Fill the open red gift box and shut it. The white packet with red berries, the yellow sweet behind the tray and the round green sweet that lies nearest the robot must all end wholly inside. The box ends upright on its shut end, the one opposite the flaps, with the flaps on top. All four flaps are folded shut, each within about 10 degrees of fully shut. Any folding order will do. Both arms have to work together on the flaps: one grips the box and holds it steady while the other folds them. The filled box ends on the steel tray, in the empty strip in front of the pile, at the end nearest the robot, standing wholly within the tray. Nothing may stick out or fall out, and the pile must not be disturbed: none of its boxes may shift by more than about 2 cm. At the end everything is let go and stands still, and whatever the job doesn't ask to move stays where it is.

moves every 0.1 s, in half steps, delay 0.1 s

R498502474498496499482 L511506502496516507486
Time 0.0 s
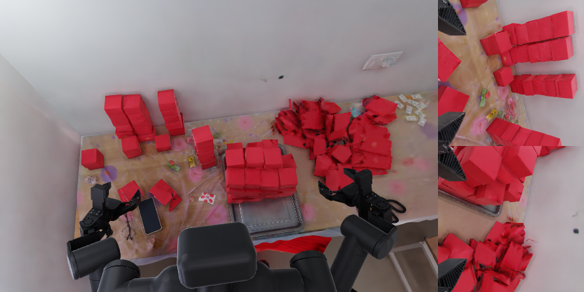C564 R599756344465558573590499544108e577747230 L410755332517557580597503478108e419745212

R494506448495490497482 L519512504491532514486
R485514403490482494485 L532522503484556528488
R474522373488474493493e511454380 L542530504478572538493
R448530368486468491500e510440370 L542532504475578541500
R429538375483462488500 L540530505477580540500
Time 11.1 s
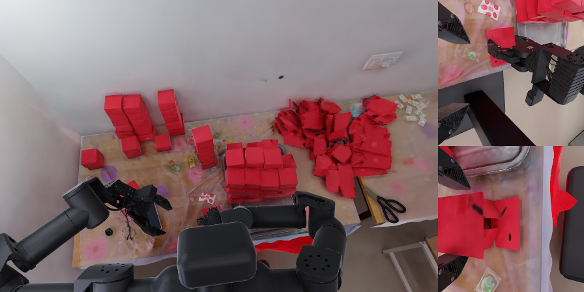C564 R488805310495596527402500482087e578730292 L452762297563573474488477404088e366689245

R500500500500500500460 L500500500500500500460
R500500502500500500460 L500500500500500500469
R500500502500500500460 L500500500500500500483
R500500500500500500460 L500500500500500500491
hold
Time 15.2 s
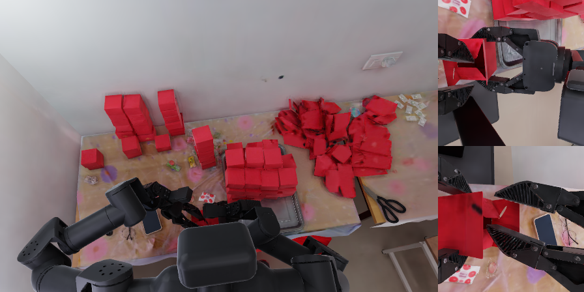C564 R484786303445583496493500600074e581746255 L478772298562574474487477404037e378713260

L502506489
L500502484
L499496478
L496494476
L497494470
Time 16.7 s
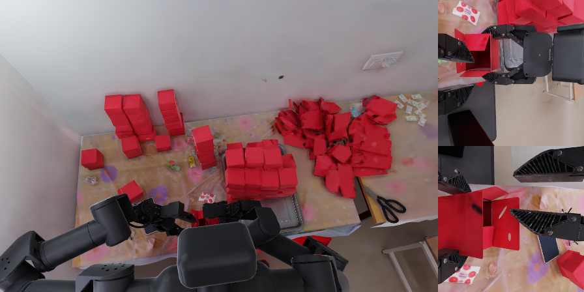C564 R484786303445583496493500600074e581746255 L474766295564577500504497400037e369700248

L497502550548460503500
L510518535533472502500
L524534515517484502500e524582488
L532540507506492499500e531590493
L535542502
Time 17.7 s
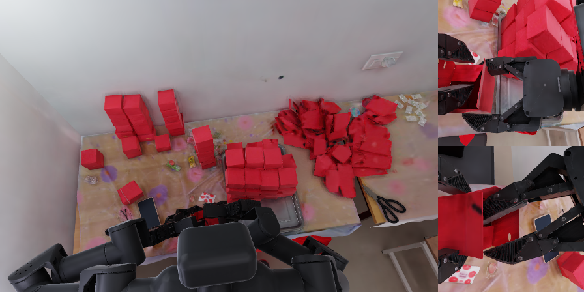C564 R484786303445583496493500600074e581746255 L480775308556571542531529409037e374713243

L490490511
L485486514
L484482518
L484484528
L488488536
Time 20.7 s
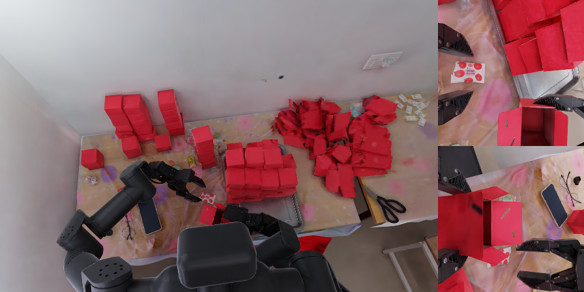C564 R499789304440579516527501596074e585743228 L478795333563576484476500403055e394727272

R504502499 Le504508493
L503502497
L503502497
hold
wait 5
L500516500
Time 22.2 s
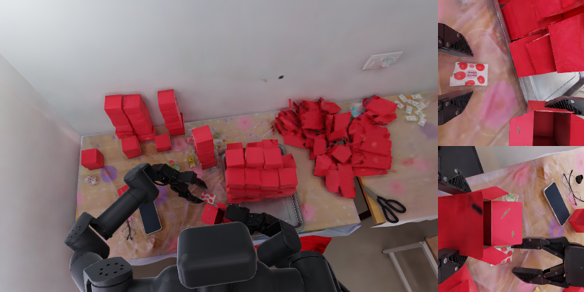C564 R500790305441579516527501596074e585743228 L479803334563576484476500403055e398730272

L500516500
L500508498
hold
hold
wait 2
L500500500500498500460
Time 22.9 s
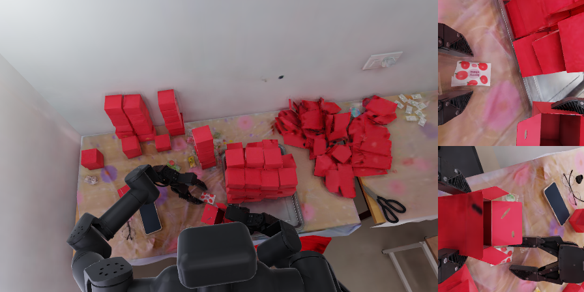C564 R500790305441579516527501596074e585743228 L479806334563576484476500403055e399731272

L500500500500498500460
L500500500500500500460
L500498500500500500462
L500498500500500500462
L500498502500500500462
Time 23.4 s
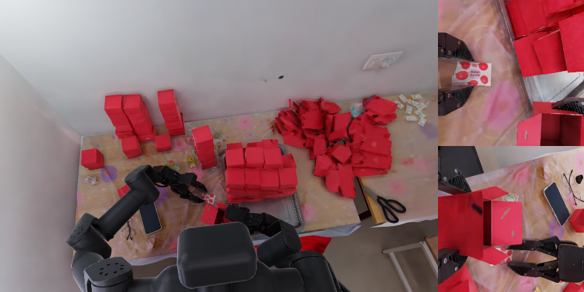C564 R500790305441579516527501596074e585743228 L479806333563576484476500403039e398730272

L500472500
L498444500
L494404499505502513490
L490382494510502526490
L497370486514506532490
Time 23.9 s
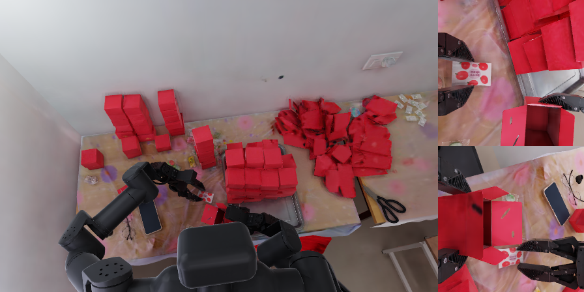C564 R500790305441579516527501596074e585743228 L477794333558580485477498403039e394727272

L496378474512506534490
L502404446512506534490
L508428420512506532490e502472533
L535460405508506523490e521488538
L561478409505506513490
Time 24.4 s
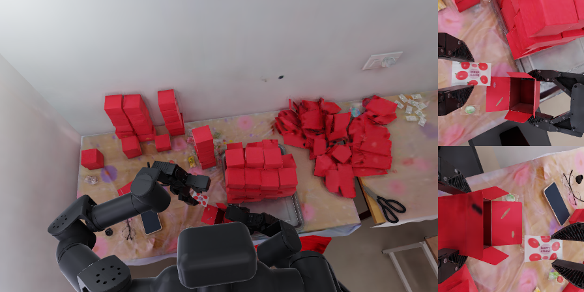C564 R500790305441579516527501596074e585743228 L476770321531595492475500403039e392717279

L558496433502506508490
L548502458
L524502482
L508500492
hold
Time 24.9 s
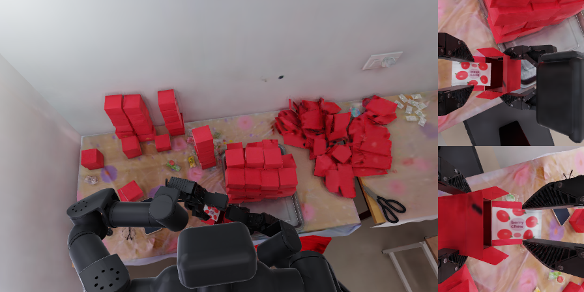C564 R500790305441579516527501596074e585743228 L487769309526596493473500404039e400717288

hold
L508506498
L516514496
L523524492
L526532490
L526534490
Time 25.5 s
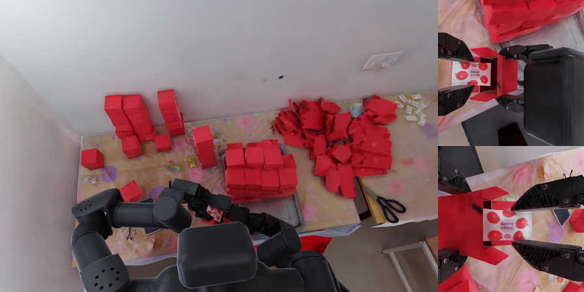C564 R500790305441579516527501596074e585743228 L490772308526596493473501404039e402719288

L526532490498500499490
L520526491
L517520492
L509510496
L504504499
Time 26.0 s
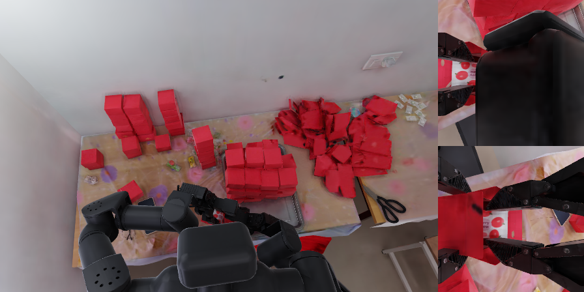C564 R500790305441579516527501596074e585743228 L495778307527596492473500404039e407723288

hold
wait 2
L502502500500500500514
L502502500500500500507
L500500500500500500506
hold
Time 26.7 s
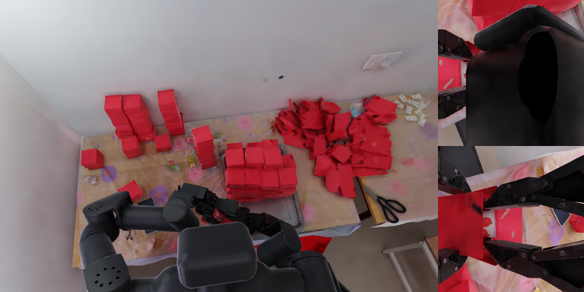C564 R500790305441579516527501596074e585743228 L495778307527596492473500404045e407723288

hold
hold
L490486502
L481472505
L472460511499500494500
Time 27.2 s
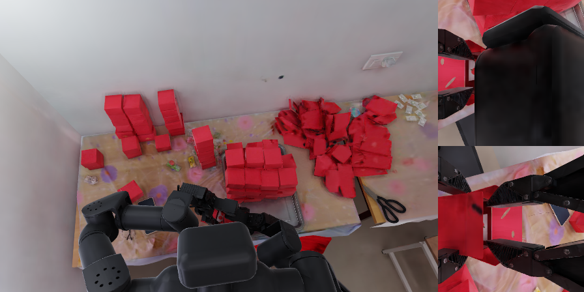C564 R500790305441579516527501596074e585743228 L494777307527596492473499404045e405723287

L466458512497500488500
L468472512494498477500
L473486508493498469500
L477496506492496473500
L481500507493496481500
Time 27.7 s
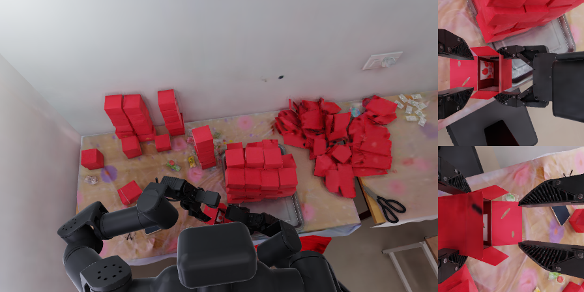C564 R500790305441579516527501596074e585743228 L487770309542590488472500404045e394724275

L491500504498498490500
L495502503
hold
hold
hold
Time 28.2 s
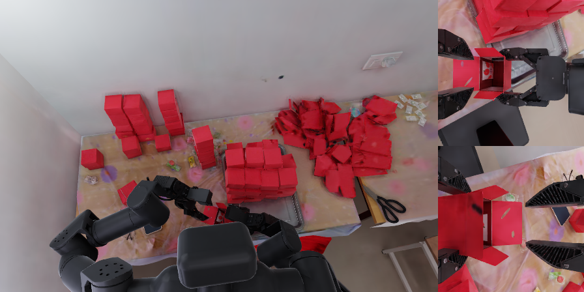C564 R500790305441579516527501596074e585742226 L486770309548587487473500404045e390725269

R496500499505500513490 L476492504502500510500
R492498500508500525490 L452484505505500519500
R501508496505502532490 L434488501507502521500
R501508496508502535490 L426498491507504519500
R501512496505504521490 L427532468501506506500
R496512493500504508490 L435556450498508492500
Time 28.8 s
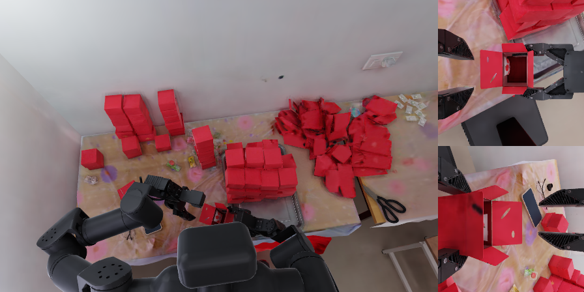C564 R496788304423561521526499597074e585738214 L472770308536593490471501404045e384718267

R491502496 L449588448493508487500
R495502497 L462602462493508487500
L478584476492504492500
L487558489495502497500
L499526496
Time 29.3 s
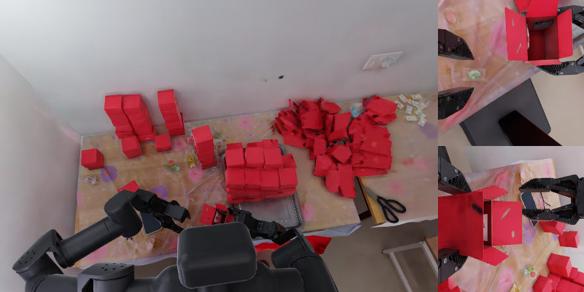C564 R496789304422559522527499596074e584738212 L463788300543589484465501406045e375714252

L501510496
hold
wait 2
L508518498
L511536495
L514546490
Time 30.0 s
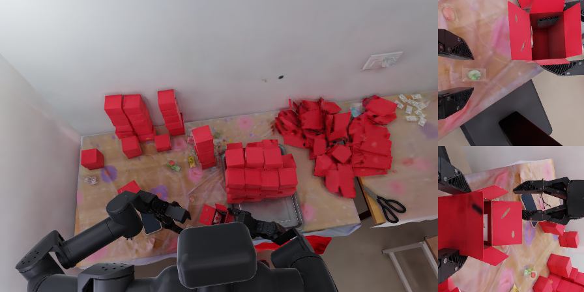C564 R496789304422558522527500596074e584738212 L463793300544589484464501407045e377715251

L514548490
L513542493
L511536493
L509530496
L509528494
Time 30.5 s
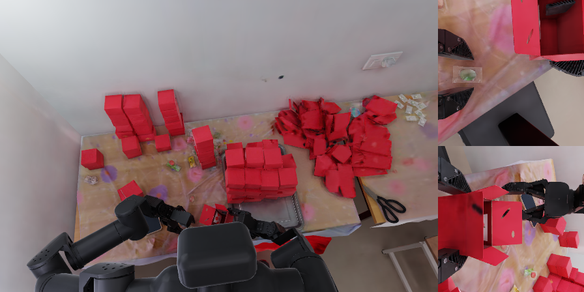C564 R496789304422558522527500596074e584738212 L466803299544588484464501407045e380720252

L505516497
L501506498
hold
hold
L500500500500500500460
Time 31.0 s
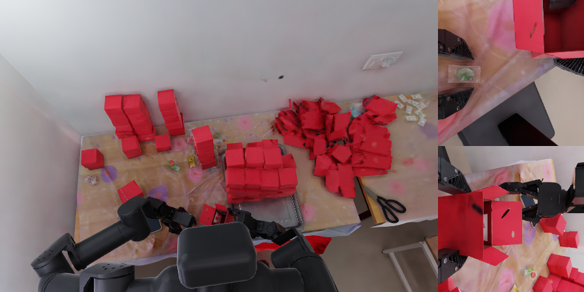C564 R496789304422558522527500596074e584738212 L467806298544588484464500407045e381722252

L500500500500500500460
L500500500500500500463
L500500500500500500482
L500500500500500500482
L500500500500500500482
L493476504
L487452505
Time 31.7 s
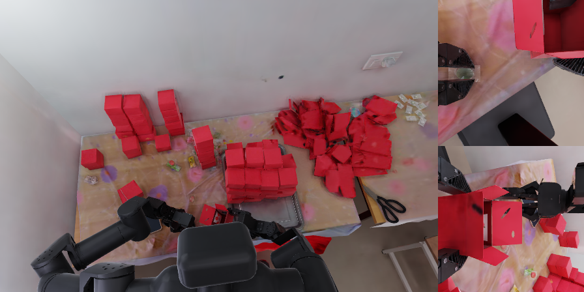C564 R496789304422558522527500596074e584738212 L467805298544588483464500407019e381721252

L488424517500498498490
L493410522499496496490
L513392536500494492490
L533382544499492486490
L556388546500492484490
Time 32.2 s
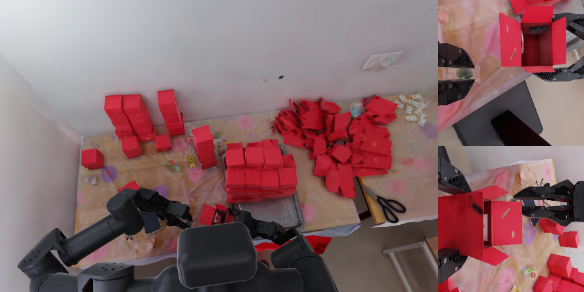C564 R496789304422558522527500596074e584738212 L467785302548586482468498405019e378717254

L570400543498492484490e534534539
L592434517499494488490e553552543
L608464497500496492490
L590486481
L562496483
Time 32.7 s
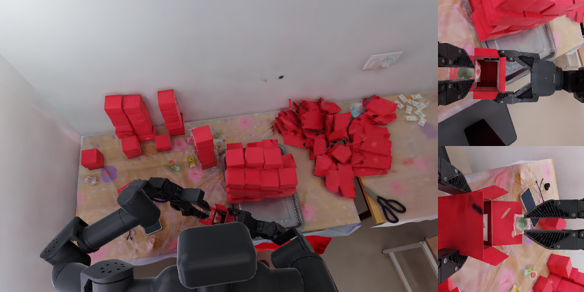C564 R496789304422558522527500596074e584738212 L487769307557580484474499404019e387724263

L529500491
L511498495
hold
hold
L506510499
L510522498
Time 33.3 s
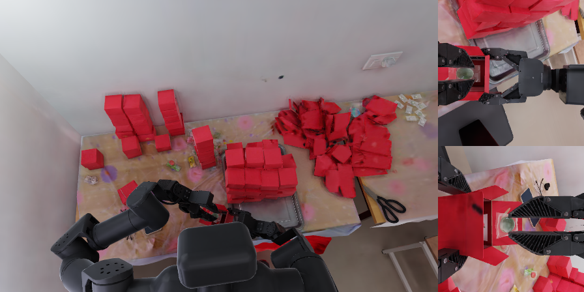C564 R496789304422558522527500596074e584738212 L493769305558580484473500404019e391728266

L515534494
L517540494
L515536492
L511528493
L513518493
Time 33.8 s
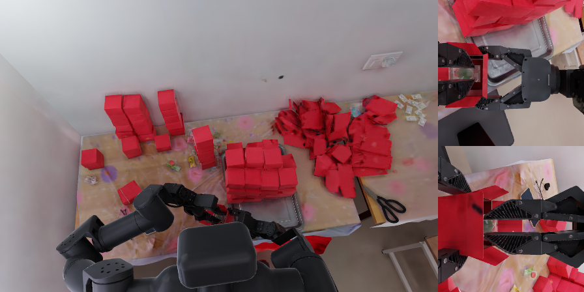C564 R496789304422558522527500596074e584738212 L496776305558580484473500404019e394730265

L515514492
L517526492
L517540494
L511528493
L503510495
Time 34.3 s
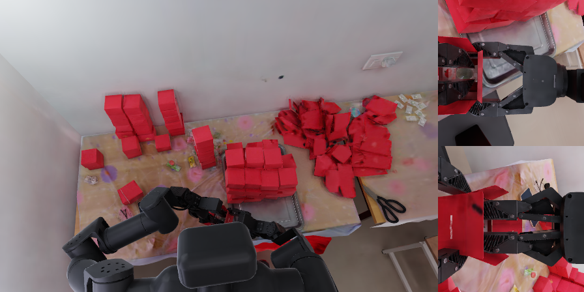C564 R496789304422558522527500596074e584738212 L500783304558580484473500404019e396732265

hold
hold
L500500500502500500514
L500500500502500500507
L498500499500500500505
hold
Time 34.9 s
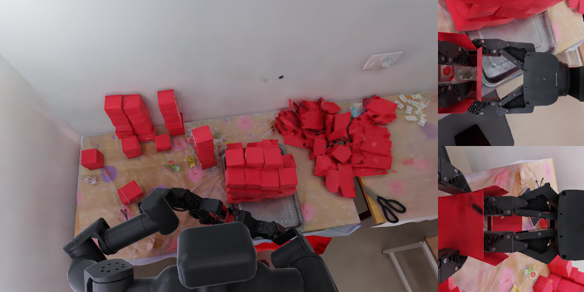C564 R496789304422559522527500596074e584738212 L500783303558580484473500404023e396733264

hold
hold
L495484503
L489466505
L478446509501500506500
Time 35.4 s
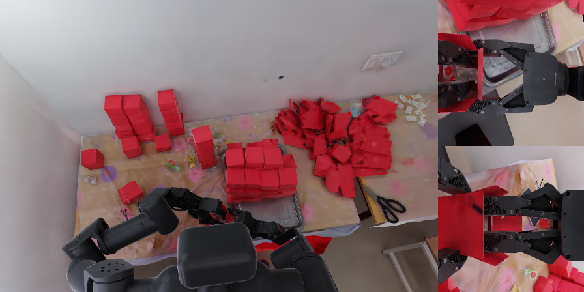C564 R496789304422559522527500596074e584738212 L499781303558580484473500404024e396732265

L468436512505500511500
L459438516509502520500
L452446515511502528500
L464460513510502524500
L476472510506502517500
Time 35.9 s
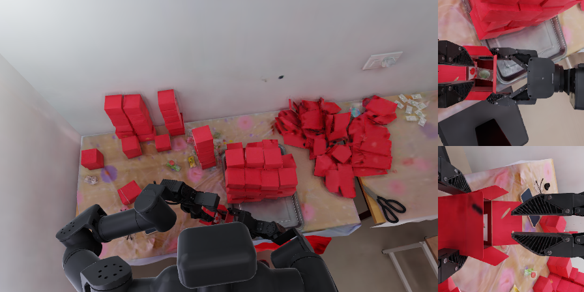C564 R496789304422558522527500596074e584738212 L490768306544589488474500404024e394724274

L488488503502502508500
L500494500
hold
hold
hold
L485502522499494496530
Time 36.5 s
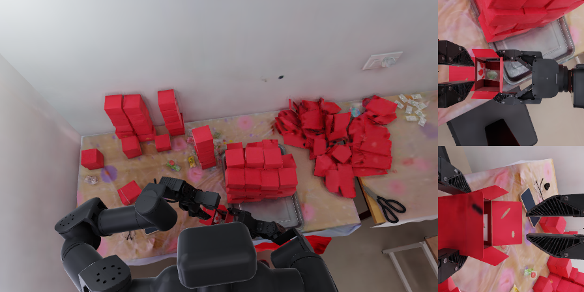C564 R496789304422558522527500596074e584738212 L487766307539591489473500404024e393720278

L469506544499486494530
L441514582498474490523
L428516603497470486509
L422526619499462488500
L430532621500460490500
